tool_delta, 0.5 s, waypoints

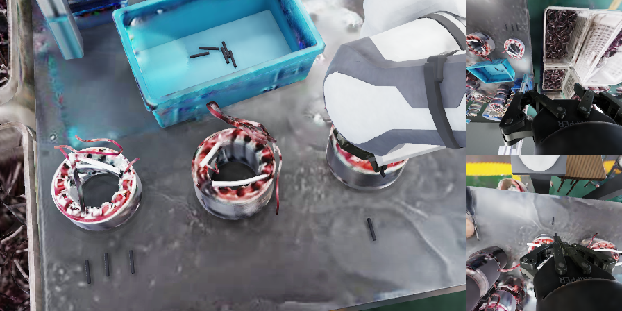R 167 724 352, 6 99 -15, -96 1 -28, 4. L -426 462 250, -12 88 45, -97 -1 -24, 88. Camera 856, -3 89 45, 100 3 0

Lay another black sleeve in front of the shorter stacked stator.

R525480571500501510497
